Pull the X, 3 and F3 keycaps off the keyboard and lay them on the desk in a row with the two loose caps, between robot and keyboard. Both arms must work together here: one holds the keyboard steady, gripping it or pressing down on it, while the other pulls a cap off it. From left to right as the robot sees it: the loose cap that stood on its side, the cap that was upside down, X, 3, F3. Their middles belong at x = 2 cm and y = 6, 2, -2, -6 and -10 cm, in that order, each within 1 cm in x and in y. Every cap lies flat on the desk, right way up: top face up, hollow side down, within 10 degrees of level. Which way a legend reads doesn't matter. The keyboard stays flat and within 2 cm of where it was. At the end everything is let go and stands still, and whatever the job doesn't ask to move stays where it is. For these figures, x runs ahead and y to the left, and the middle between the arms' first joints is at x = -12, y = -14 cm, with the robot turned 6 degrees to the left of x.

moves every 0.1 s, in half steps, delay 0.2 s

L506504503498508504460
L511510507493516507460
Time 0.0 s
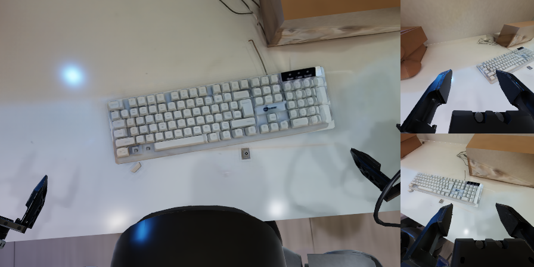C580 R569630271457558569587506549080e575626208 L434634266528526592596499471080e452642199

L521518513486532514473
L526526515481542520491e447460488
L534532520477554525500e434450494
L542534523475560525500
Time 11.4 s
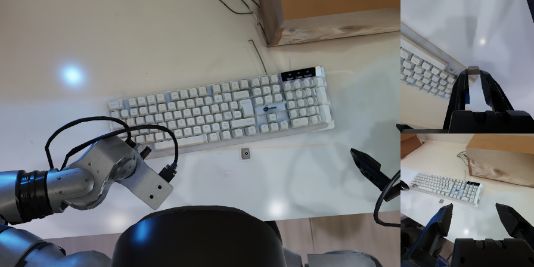C580 R569630271457558569587506549080e575626208 L468671264501600501436501423021e428611246

L484488498485474472490
L484488496480464461490
L490486499477458453490
L490486501476454447490
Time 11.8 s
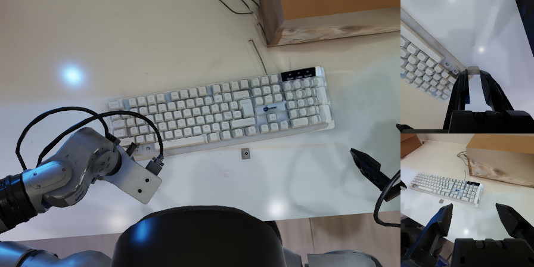C580 R569630271457558569587507549080e575626208 L465669263513599495447502415021e425606239

L490486503476452445490
L487492505485452444490
L487496507493452443490
L483500506499450443490
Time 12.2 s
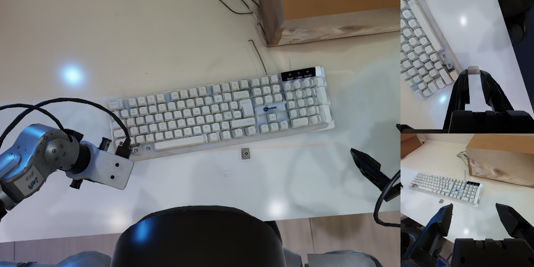C580 R569630271457558569587507549080e575626208 L464668261543589487473500404021e423601231

L483504508503450444490
L479508508504452448490
L475514509504454452490
L473520507502464464490
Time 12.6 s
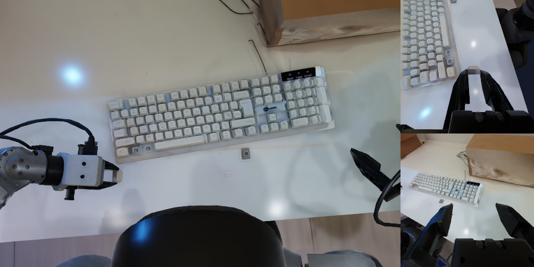C580 R569630271457558569587507549080e575626208 L465668260572569500500500400021e423602228

L469524506501470474490
L474522501502482486490
L478518499501488494490
L484514500
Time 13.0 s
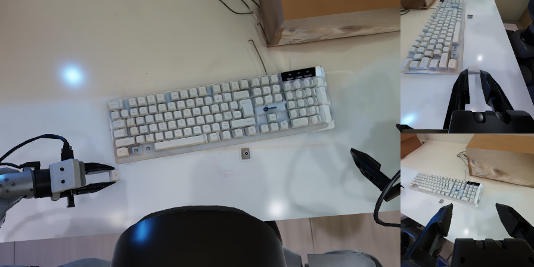C580 R569630271457558569587507549080e575626208 L464670261584552515518499402021e423610227

L488516497
L488516497
L491516495
L491514495
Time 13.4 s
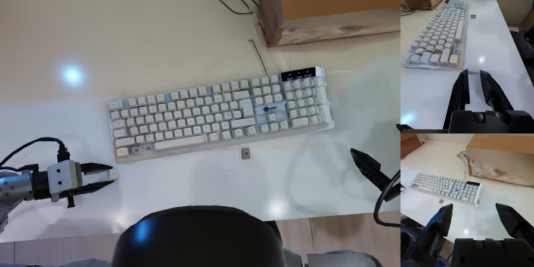C580 R569630271457558569587507549080e575626208 L462673262586548519522499402021e423614227

L491510495
L491508495
L491506493
L491506493
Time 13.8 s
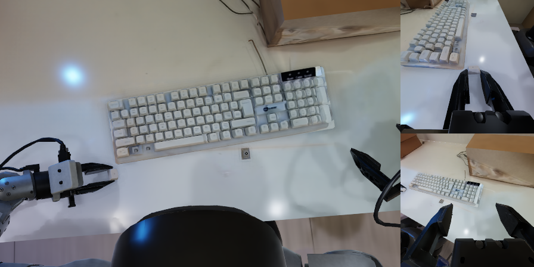C580 R569630271457558569587507549080e575626208 L462674262586548519522499403021e424615227

L493504495
L494502499
hold
hold
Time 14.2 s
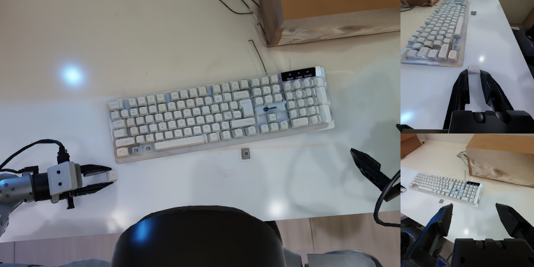C580 R569630271457558569587507549080e575626208 L461675261585549519523499403021e424615227

hold
hold
R494504501497492496460 L500500500500500502514
R488508503495486489460 L500500500500500502512
R477516503490472481465 L500502498500500500508
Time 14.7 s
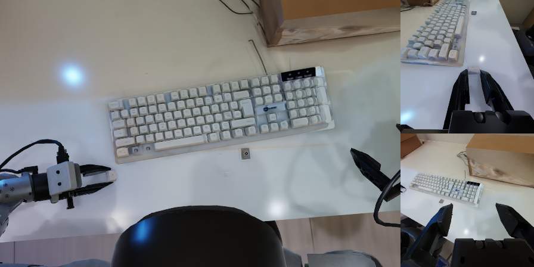C580 R569630271457558569587507549080e575626208 L461675261585549519523499403021e424615227

R471522505487464476485
R465530506484452468495 L502490500
R461534507480448463500e536442535 L504478502
R459536507478444461500e539434547 L502470514500496502500
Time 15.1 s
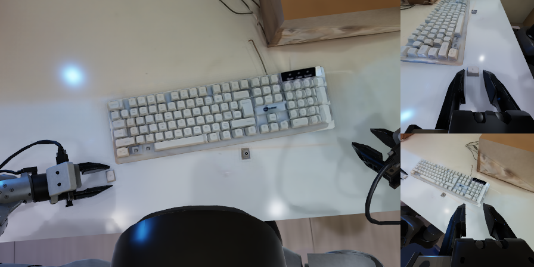C580 R565632272453565559579502561032e578622209 L461675261585550520524498403031e424615227

R457538507478444463500 L507464529500490504500
R455536507478444465500 L509460558499486506500
R457538505478444463500 L513458576498484504500
R460540499476446463500 L512460584497482506500
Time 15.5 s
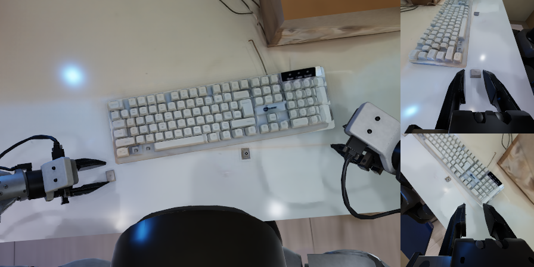C580 R558638274456583534553494585031e585611217 L460671263583552521525499403032e423610227

R460542495474446465500 L509460580495480505500
R457552489474452461500 L507466563497482506500
R454564480473458456500 L506472549498486504500
R442590467476472445500 L505482529500492502500
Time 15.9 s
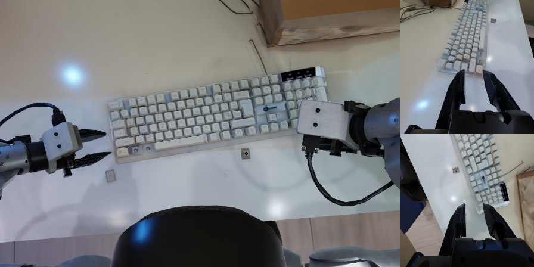C580 R549641278469594512516493599031e586598235 L461665276578556528534499406032e423605229

R433598468483480438500 L504488517
R465566476496496451500 L503490510
R480554480502506452500e377450588 L503490510
R467552460496506453500e357472567 L503490510
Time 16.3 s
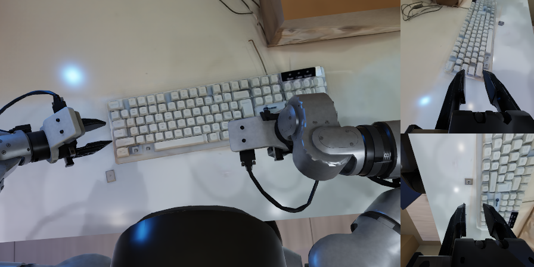C580 R532652275491600495487503599031e572605262 L462663281575559530540497408032e423604230

R444546459495498461500 L503488510
R457536469496502465500 L503490508
R489514491501506478500e436488510 L502494504
R500500504503504490500e475480503
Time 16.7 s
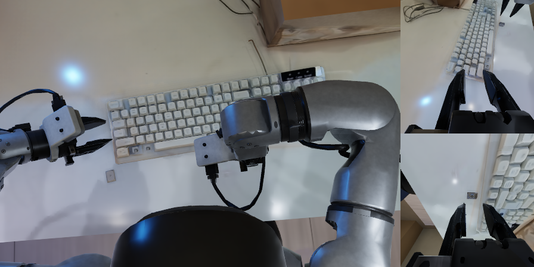C580 R523662273515599499484503599031e549601275 L462662282575559531540498408032e423604230

R502496504
hold
R498496504
R498496504
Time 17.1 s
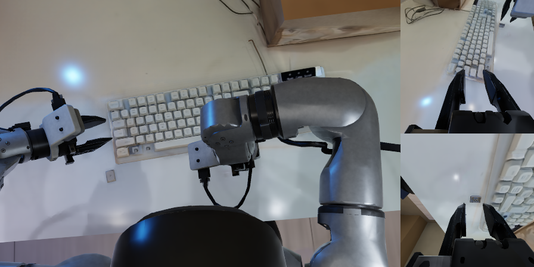C580 R522665271524597498487505599031e541601276 L462661283575558532540498408032e423604230

R497496506
R498496504
R498498504
hold
hold
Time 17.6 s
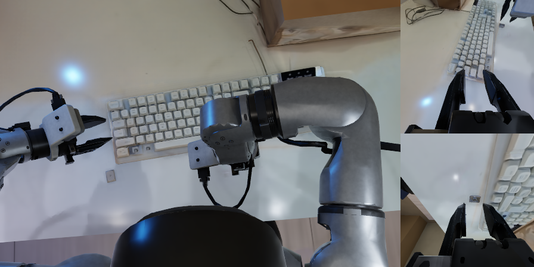C580 R522664271524597499487505599031e541601276 L462661283575558532540499408032e423604230

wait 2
R500502502
R500506500
R502510500
R502512500e494486501
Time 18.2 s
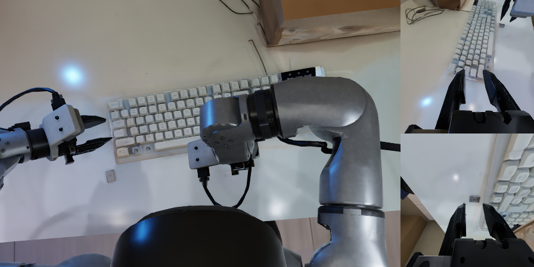C580 R522664271524597498487505599031e541600276 L462661283575558532540499408032e423604230

R502510500e492478501
R502510500
R505514495
R504512498
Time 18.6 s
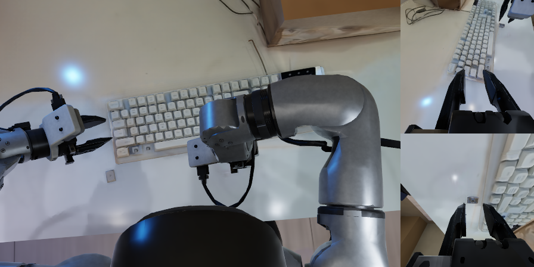C580 R522665272524597499488504599031e540598276 L462661283575558532540499408032e423604230

R504512498e494490501
R502510500e490484501
R502506498
R505506495
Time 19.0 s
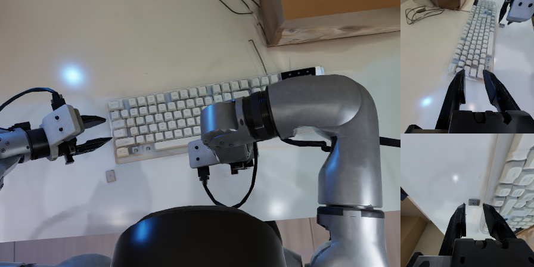C580 R522667272524597499488504599031e539598276 L462661283575558532540499408032e423604230

R504502497
hold
hold
hold
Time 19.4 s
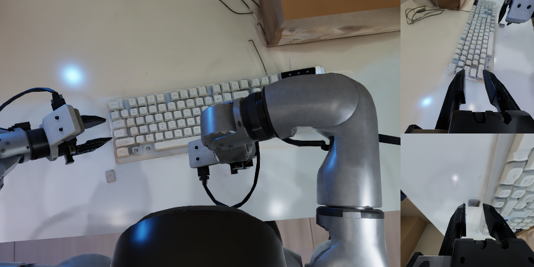C580 R522668272524597499488504599031e538597276 L462661283575558532540499408032e423604230

hold
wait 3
R502500502
R502506502
R500510502
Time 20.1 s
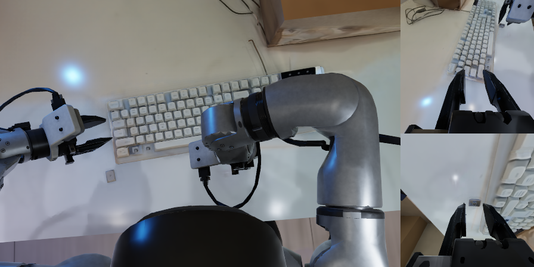C580 R523668272524597498488505599031e539597276 L462661283575558532540499408032e423604230

R500514500
R500516500
R500512500
R498506500
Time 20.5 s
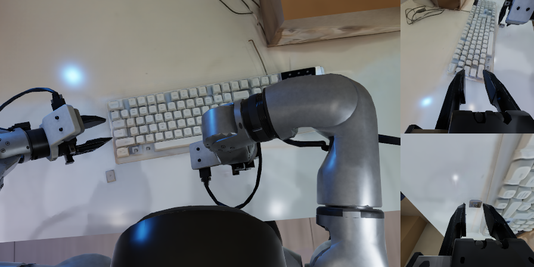C580 R523669271524597498487505599031e539598276 L462661283575558532540499408032e423604230

hold
R498502500500500500483
R500502500500500500483
R500502500500500500491
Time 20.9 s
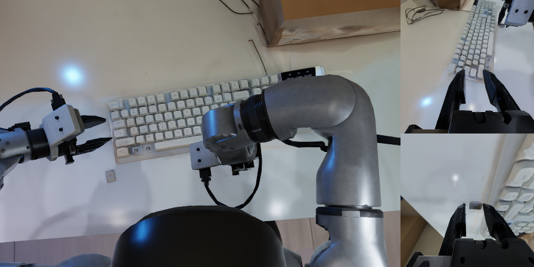C580 R523670271524597498487505599027e539598276 L462661283575558532540499408032e423604230

R498502500500500500494
R498502498500502500494
R500502498500502500494
R500496500500500500504
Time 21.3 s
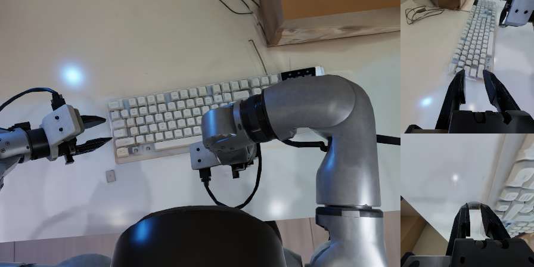C580 R523670271524597498487505599021e538598276 L462661283575558532540499408032e423604230

R500488502
R500476502
R500468500
R502472496
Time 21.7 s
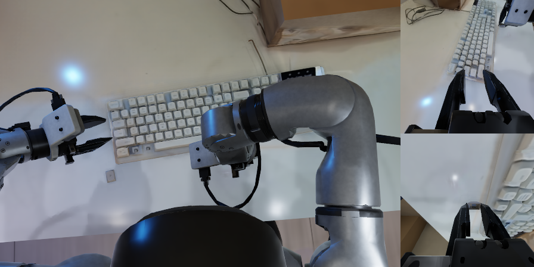C580 R523669272524597499487504599021e538598276 L462661283575558532540499408032e423604230

R501484494e498476498
R500492496e496482500
R502498496
R503500492
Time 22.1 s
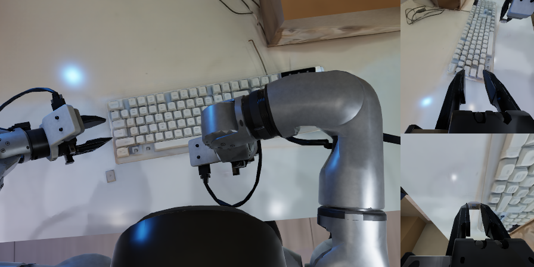C580 R522665273524597501487503599021e539594276 L462661283575558532540499408032e423604230

R500498496
R500498496
hold
hold
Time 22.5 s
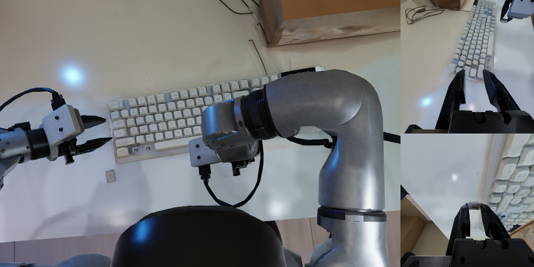C580 R523665272524597500487503599021e538593276 L462661283575558532540499408032e423604230

hold
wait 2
R498494498499500510500
R495488493498500518500
R489484491496496536500
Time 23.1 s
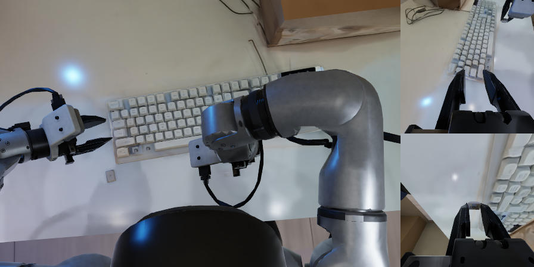C580 R523665272524597499488504599021e540593276 L462661283575558532540499408032e423604230

R485482490497494546500
R483484490495492562500
R477486489493488572500
R475490491495486578500
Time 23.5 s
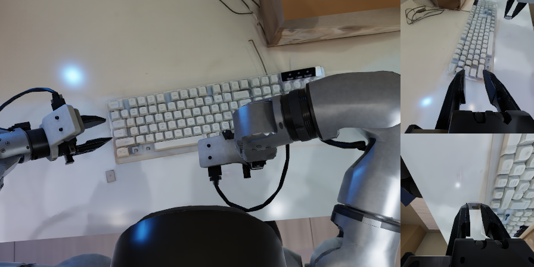C580 R524662270504600495489506599021e552591273 L462661283575558532540499408032e423604230

R471490490494482580500
R475496489495482578500
R477500489495484578500
R483504494495486574500e531556459
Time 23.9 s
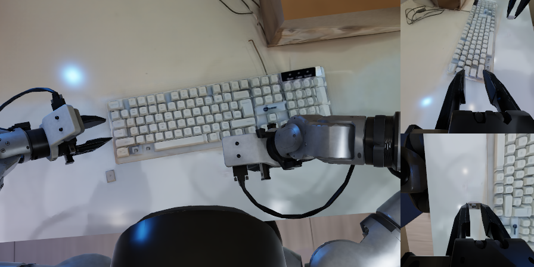C580 R523661268459591488485506599021e573593261 L462661283575558532540499408032e423604230

R486504496493488572500e515568476
R488510503499492558500
R487512505502494549500
R496514502503496529500
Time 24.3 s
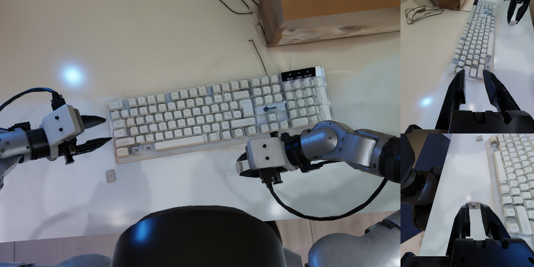C580 R520665265426564479478506597021e579603253 L462661283575558532540499408032e423604230

R502512502502498514500
R506510503503498504500
R504512498
R504512498
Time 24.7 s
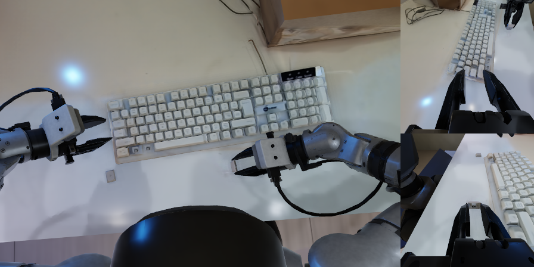C580 R519667266416550478475501597021e577611253 L462661283575558532540499408032e423604230

R504514497
R504510497
R504506497
R502502496
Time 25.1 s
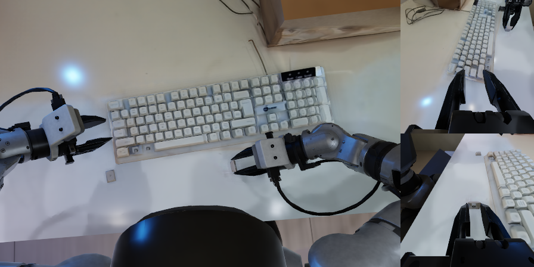C580 R519669266416549478475501597021e577613254 L462661283575558532540499408032e423604230

R502502496
R503502494
R503502494
R502502496
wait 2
